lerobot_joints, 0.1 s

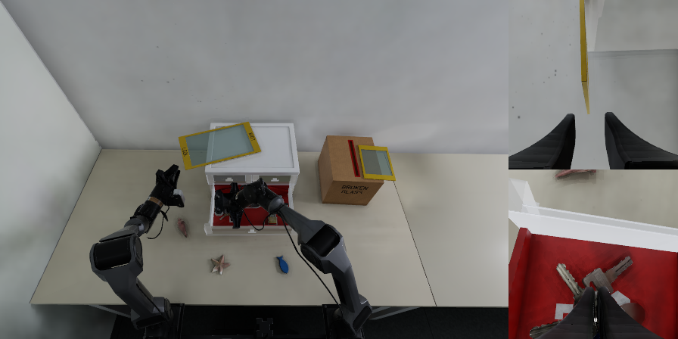R joints 43 122 -102 20 51 -65, 347 102 134, 12 47 -88, 98 8 18, 2. L joints 15 101 -42 40 -61 69, 457 290 235, 95 -32 -1, -1 1 -100, 21. Camera -100 12 1055, 57 -1 -82, 1 -100 2
{"right_j1.pos": 42.7, "right_j2.pos": 122.3, "right_j3.pos": -102.2, "right_j4.pos": 20.1, "right_j5.pos": 50.7, "right_j6.pos": -65.4, "right_grip.pos": 2, "left_j1.pos": 15.1, "left_j2.pos": 101.4, "left_j3.pos": -42.2, "left_j4.pos": 39.7, "left_j5.pos": -61.1, "left_j6.pos": 69.3, "left_grip.pos": 22}

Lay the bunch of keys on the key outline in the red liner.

{"right_j1.pos": 42.7, "right_j2.pos": 122.9, "right_j3.pos": -100.6, "right_j4.pos": 20.4, "right_j5.pos": 50.6, "right_j6.pos": -65.5, "right_grip.pos": 23, "left_j1.pos": 15.1, "left_j2.pos": 101.4, "left_j3.pos": -42.2, "left_j4.pos": 39.7, "left_j5.pos": -61.1, "left_j6.pos": 69.3, "left_grip.pos": 22}
